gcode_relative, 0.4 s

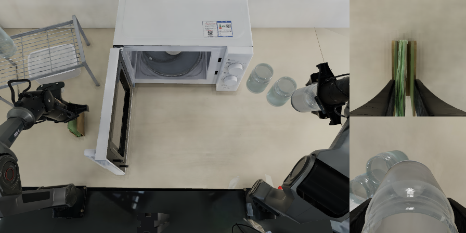R 275 -444 221, 32 0 -95, -93 -17 -32, 75. L 271 329 90, 20 4 -98, 18 -98 0, 19. Camera -47 -48 866, 38 2 -93, 1 -100 -2

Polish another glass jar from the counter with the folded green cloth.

T1 G91 G1 X-1.0 Y44.7 Z25.8 A2.1 B-6.5 C-0.6 S33.8
T2 G91 G1 X-0.1 Y-1.1 Z-0.3 A0.0 B0.2 C0.1 S0.0
